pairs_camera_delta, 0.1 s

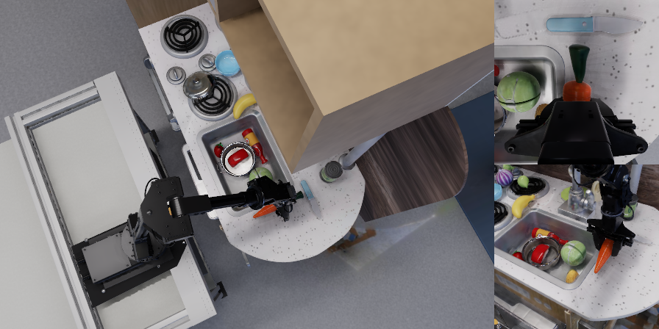R 76 100 961, 4 24 97, 40 88 -24, 27. Camera 1060, 0 -23 -97

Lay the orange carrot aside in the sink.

position x=-4 y=+2 z=+14 rotation rx=-0.5 ry=-1.2 rz=+0.8 grip=-27
